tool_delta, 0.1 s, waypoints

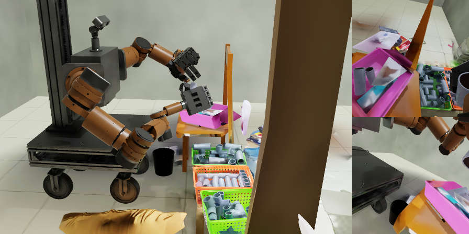R 96 524 1820, -31 24 92, -90 -38 -21, 28, tips -99 -76 148, -99 -117 147, -65 -120 142, -37 -90 42, -19 -109 35. L 86 446 1842, 46 87 -19, 57 -46 -68, 57, tips -97 73 150, -108 132 155, -83 149 151, -36 90 43, -18 109 35. Camera 973, 0 34 94, 100 0 0

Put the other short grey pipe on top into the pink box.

R500500500500500500498t499501501i500500500m500499500r500500500l500500499 L502498520500500500499t502500500i500500500m500500500r499501499l500500499
